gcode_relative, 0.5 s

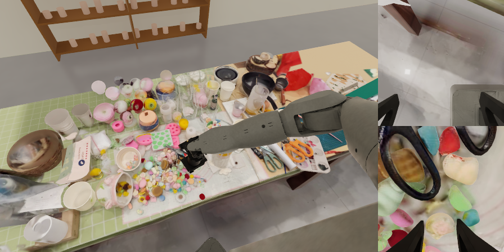R 446 -270 14, 5 -1 -100, -14 -99 0, 36. L 327 330 21, 43 0 -90, 0 -100 0, 89. Base. Head -40 54. Camera 182 5 861, 44 -40 -80, -65 -76 2

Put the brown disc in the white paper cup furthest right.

T1 G91 G1 X-5.6 Y8.1 Z29.0 A0.2 B0.7 C-0.2 S34.8
